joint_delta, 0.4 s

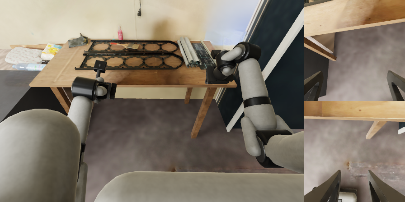R joints -19 8 3 -102 34 89 19, 610 -208 139, 48 4 -88, 6 -100 -1, 38. L joints 5 21 7 -132 8 74 -2, 562 288 130, 74 13 -67, -2 -98 -21, 89. Torso joints 594. Base. Camera 64 58 579, 69 1 -72, 2 -100 0

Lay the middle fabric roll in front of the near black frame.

B520500500
